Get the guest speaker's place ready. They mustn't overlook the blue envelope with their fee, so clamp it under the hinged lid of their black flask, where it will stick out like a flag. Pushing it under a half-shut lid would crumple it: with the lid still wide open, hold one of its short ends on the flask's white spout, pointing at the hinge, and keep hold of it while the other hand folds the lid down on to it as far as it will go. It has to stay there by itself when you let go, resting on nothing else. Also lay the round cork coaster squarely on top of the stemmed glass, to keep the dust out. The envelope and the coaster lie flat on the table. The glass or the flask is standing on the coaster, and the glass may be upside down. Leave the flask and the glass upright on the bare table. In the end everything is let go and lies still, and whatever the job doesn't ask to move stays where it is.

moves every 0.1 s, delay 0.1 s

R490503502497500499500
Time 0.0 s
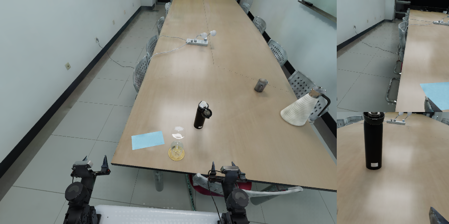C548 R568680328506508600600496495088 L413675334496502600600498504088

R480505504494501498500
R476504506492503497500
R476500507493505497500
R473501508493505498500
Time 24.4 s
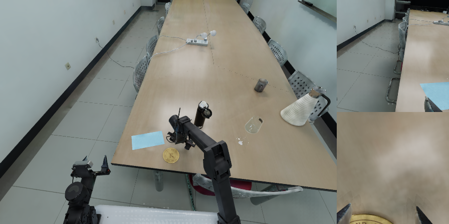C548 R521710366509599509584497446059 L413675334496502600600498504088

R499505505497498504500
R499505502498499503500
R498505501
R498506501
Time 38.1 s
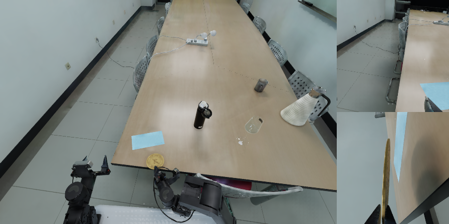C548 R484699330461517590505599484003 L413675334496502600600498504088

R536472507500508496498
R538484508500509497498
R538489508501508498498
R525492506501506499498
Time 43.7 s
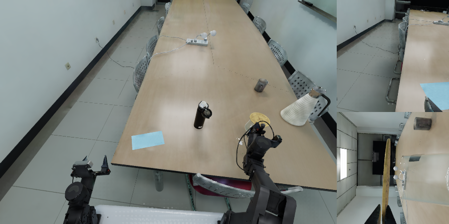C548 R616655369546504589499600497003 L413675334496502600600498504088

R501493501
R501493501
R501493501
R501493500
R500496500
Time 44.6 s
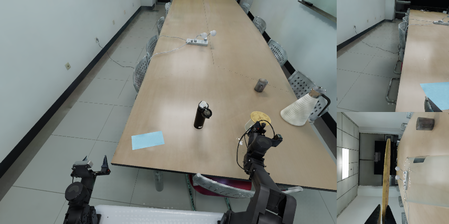C548 R616653369546502589499600498003 L413675334496502600600498504088

hold
R501504503
R501508505
R501510506
R501509504
R501508503
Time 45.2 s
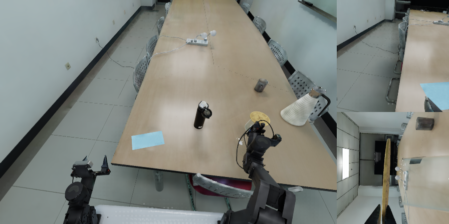C548 R617655371546502589499600499003 L413675334496502600600498504088

R501509502
R500511501
R500512500
R500509500
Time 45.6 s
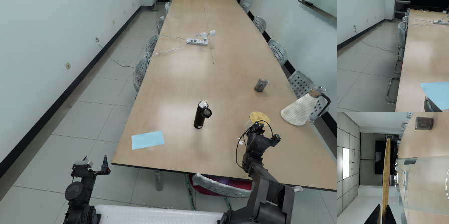C548 R617658372546501589499600499003 L413675334496502600600498504088

R500505500
R500503500
R500503499
R500503499
R500504500
R500503500
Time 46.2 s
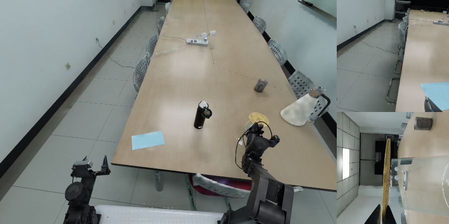C548 R617659372546501589499600499003 L413675334496502600600498504088

R499502500
hold
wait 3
R500501500500500500519
R500501500500500500519
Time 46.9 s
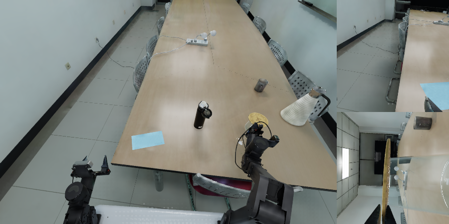C548 R617659372545502589499600499005 L413675334496502600600498504088

R500500500500500500515
hold
hold
hold
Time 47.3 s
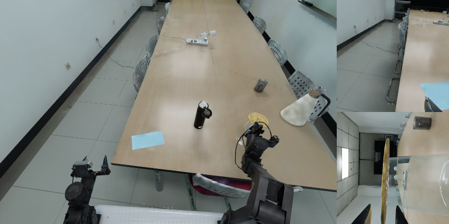C548 R617659372545502589499600498022 L413675334496502600600498504088

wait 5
R494500487
R488501473
R480500468499501499500
R476502470498501498500
R483504480497501498500
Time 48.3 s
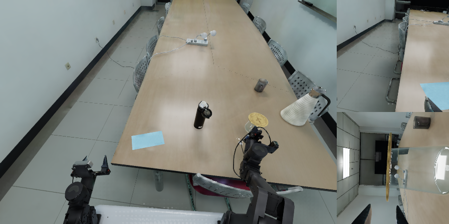C548 R611659363545501589500600499022 L413675334496502600600498504088

R480507492494502494507
R471510500491503490507
R469510502490504489505
R470510502490505488507
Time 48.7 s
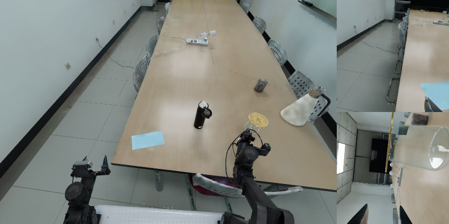C548 R600660360546503589508599492028 L413675334496502600600498504088

R469510502489505487506
R472510502490505488500
R472511503489505488507
R469509504489505487507
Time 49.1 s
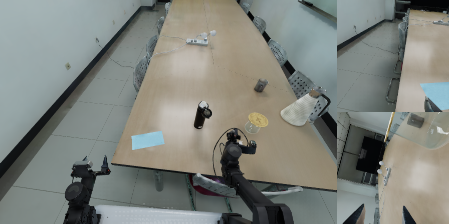C548 R588663362550506586522596480035 L413675334496502600600498504088

R471508503490504488500
R472509503490505487507
R470509505489505486506
R474507504491504488500
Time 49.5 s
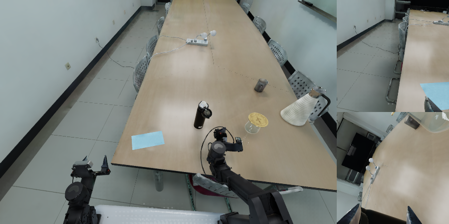C548 R575666364554509584535588468044 L413675334496502600600498504088

R475507506490505487507
R471509508488506485506
R478507506491504488500
R481508507490504487507
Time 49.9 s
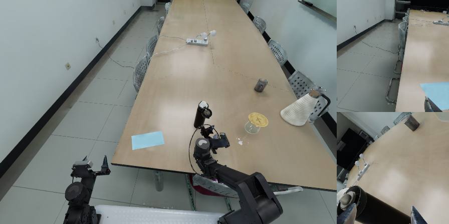C548 R564669368559509580546578457052 L413675334496502600600498504088

R478509511488505485507
R473510516486505482510
R476512516484505481506
R481512518484506481509
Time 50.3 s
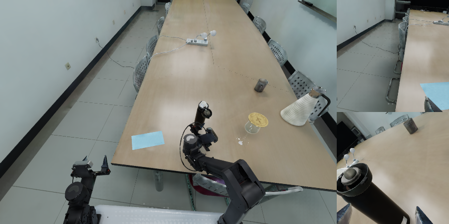C548 R555672373564509576557562445062 L413675334496502600600498504088

R482511519484506481507
R484512520485505480510
R485511520485505480507
R492506512490504487500
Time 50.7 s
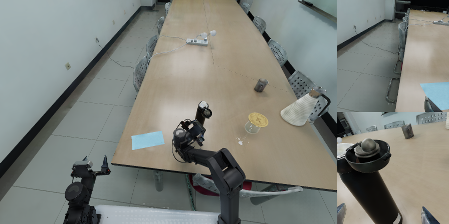C548 R547676382570507571564537433073 L413675334496502600600498504088

R493504510491503489507
R492504512491503489506
R491507513490503488500
R495504507493503492500
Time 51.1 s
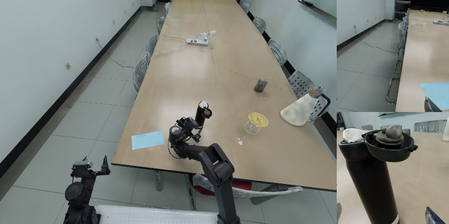C548 R544678387573504568566520428081 L413675334496502600600498504088

R496502505495502494507
R496502506495502494507
R495503507495502494500
R496503506495502494500
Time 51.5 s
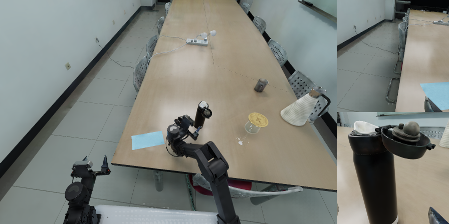C548 R542679390575502566566511425087 L413675334496502600600498504088

R496502505496501495500
R496503505496501495500
R496503505495501495500
R497502503496501496500
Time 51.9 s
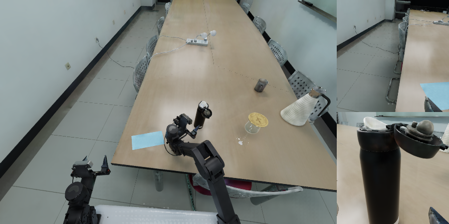C548 R540680392576501565565504424087 L413675334496502600600498504088

R499501501498501498500
hold
hold
hold
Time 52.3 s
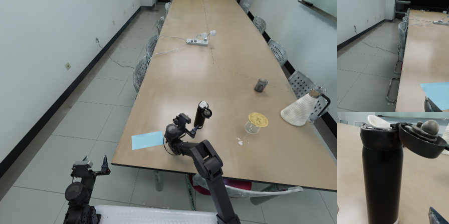C548 R540680393577500564564501423087 L413675334496502600600498504088

hold
R508503512499504499500
R517505524499507499500
R516505518499505499500
R519504517498506499500
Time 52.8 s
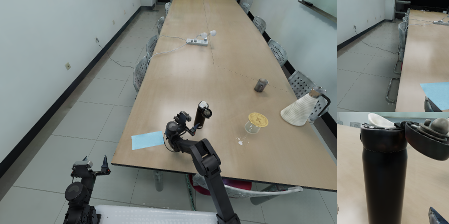C548 R543682398580500560560501420087 L413675334496502600600498504088

R517503521499505500500
R514504517499504500500
R517504513
R515501512
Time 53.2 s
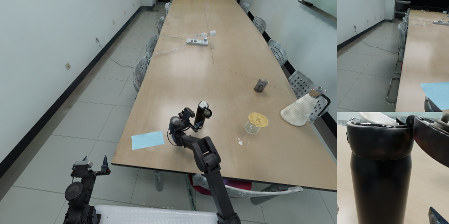C548 R550683404584501554554500416087 L413675334496502600600498504088

R513500513
R509501509
R508501507
R507500507
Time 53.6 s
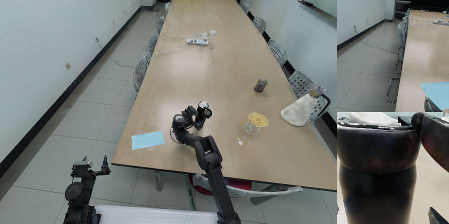C548 R554683407584501554554500416087 L413675334496502600600498504088

R507500507
R508501506
R507501506
R507500506500500500500
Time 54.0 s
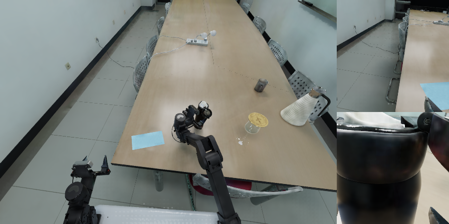C548 R556683409584501555555500416087 L413675334496502600600498504088

R507500506
R505500504
R502501502
hold
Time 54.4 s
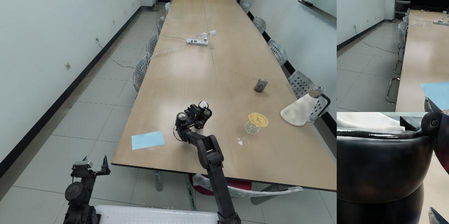C548 R559683410584501554554500416087 L413675334496502600600498504088

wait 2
R500500502500500500492
R499500503500500500492
R499500502500500500460
R500500501500500500460
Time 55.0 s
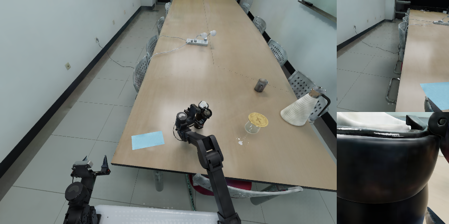C548 R558683411584501554554500416074 L413675334496502600600498504088

R501500500500500500460
R501500500500500500460
R501500499500501500460
R501500499500501500460
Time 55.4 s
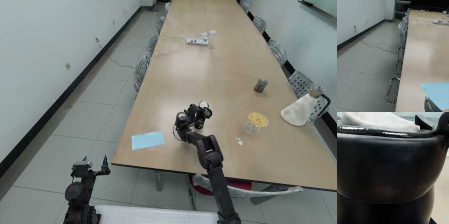C548 R558683411584501555555500416066 L413675334496502600600498504088

R501486499500499500490
R500473500500497500490
R499473500500490499490
R498473501503483501490
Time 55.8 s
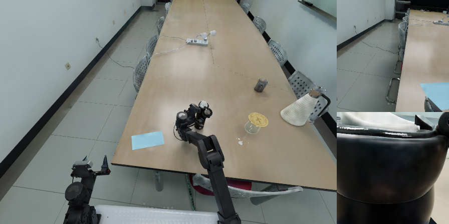C548 R558682411582502557557495418066 L413675334496502600600498504088

R497476503506479502490
R496477504507478503490
R496477503508479503490
R495475503508479503490
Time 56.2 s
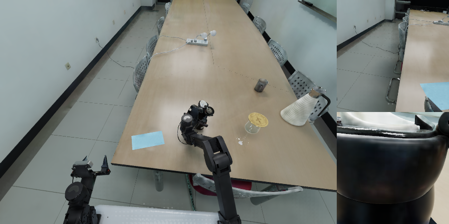C548 R557682411565505576576492436066 L413675334496502600600498504088

R495473503509479504490
R494472503509478504490
R494472503510478504490
R494472502510478503490
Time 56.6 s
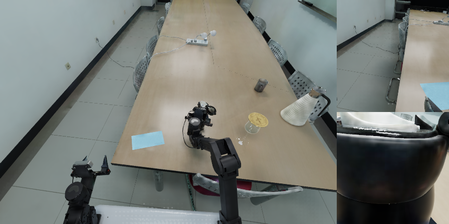C548 R556683412542509590591493458066 L413675334496502600600498504088

R494471502510478503490
R493471502510478503490
R492471501510478502490
R492471501510478502490
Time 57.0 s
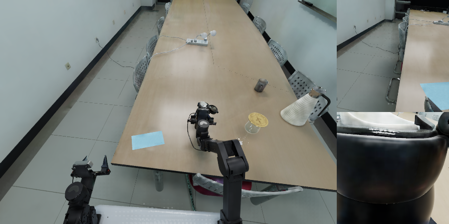C548 R556683412518510598598497483066 L413675334496502600600498504088

R492471500509477502490
R491471500509477501490
R491472500509477501490
R492473499509477501490
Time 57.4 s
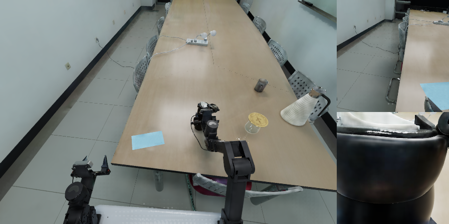C548 R555683412491510599600501509066 L413675334496502600600498504088

R491473499509477501490
R491474500510477500490
R493481500510482500490
R493487500509486500490
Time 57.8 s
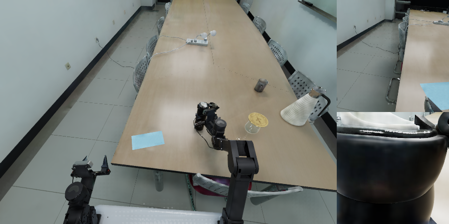C548 R553683411465509593594504534066 L413675334496502600600498504088

R495488501509491500490
R495489500508494499490
R497491500506496499490
R497494500505498499490
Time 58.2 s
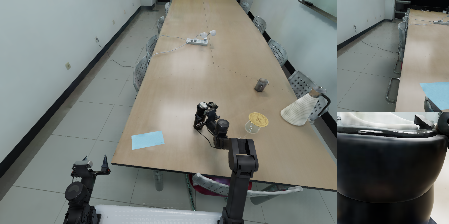C548 R552683411456505590590503544066 L413675334496502600600498504088

R498495501505499500490
R498498501504499500490
R498500501
R498502500
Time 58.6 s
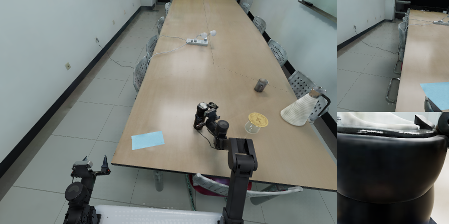C548 R552683412455502589589501545066 L413675334496502600600498504088

hold
hold
hold
hold
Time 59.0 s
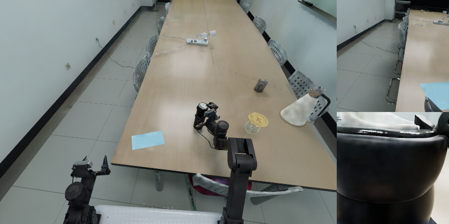C548 R552683412455501589589500545066 L413675334496502600600498504088

R499501500500500500522
R499501500500500500522
R499500500500500500519
hold
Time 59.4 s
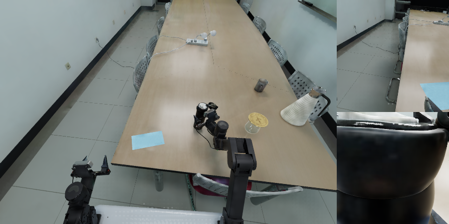C548 R551684412455501589589500545085 L413675334496502600600498504088

hold
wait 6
R508499487 L506502504497500500500
R515498474 L512503508494499499500
R519494467 L513505511492498499500
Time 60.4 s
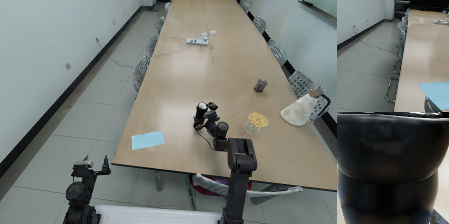C548 R552685408455502589589501545087 L414675335497504600600498503088

R522490468503503500480 L512506512492496499494
R521490469504505500480 L513506513491496498494
R520490472504507501488 L513505513492497498500
R523487475506512502465 L518506515490497498500
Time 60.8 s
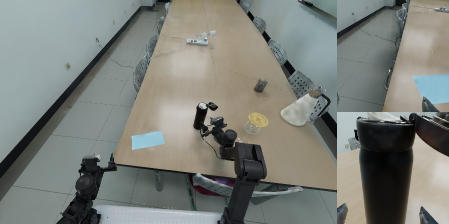C548 R560683396458501591591501542068 L421677338495514599600497505082

R527485476507517502466 L524510518487497498500
R529484478508519502460 L528511521485496498492
R528484479508518502462 L528512521484495498492
R521488485506513502473 L521512515487496499495
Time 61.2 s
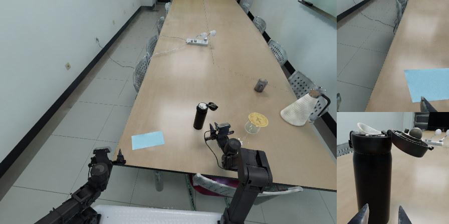C548 R568678386476494597597500524018 L430678345493529595600496508077

R512492493504507501492 L521515514486497499494
R505496499502503501500 L525517517484497500494
R502498500 L525516517485497500500
R502499500 L524517516485496500494
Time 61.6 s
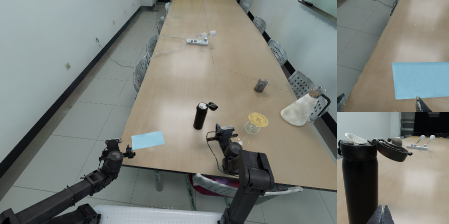C548 R572676384485490598599501516000 L440681352492544590599495511070

R502499500 L526518517483496500494
R502499500 L524517515484497501500
L525519514483497501494
L527520515482497500495
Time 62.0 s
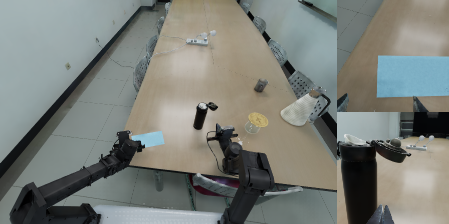C548 R572676384485489598599501515000 L450683359490558581599496515063

L524520513484498500500
L523520511484498501495
L522518511484498501495
L521518510485498501500
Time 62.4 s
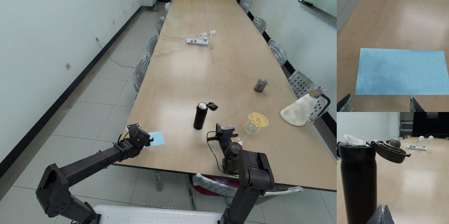C548 R572676384485489598599501515000 L460686365490571570598496518057

L512517505488498502500
L509517503490499502495
L508515503491499502495
L509515503492499502500
